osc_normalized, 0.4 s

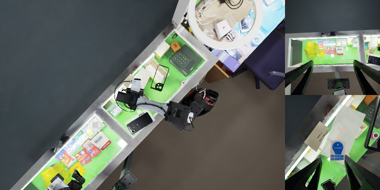R 363 -199 40, 28 -31 -91, -77 -64 -2, 58. L 276 350 311, 50 0 -87, -3 -100 -1, 98. Camera 269 -172 1321, 3 -3 -100, -72 -69 0

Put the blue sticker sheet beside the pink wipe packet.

[0.000, 0.002, -0.026, 0.001, 0.000, 0.000, -0.19, 0.000, 0.000, 0.000, 0.000, 0.000, 0.000, -1.00]
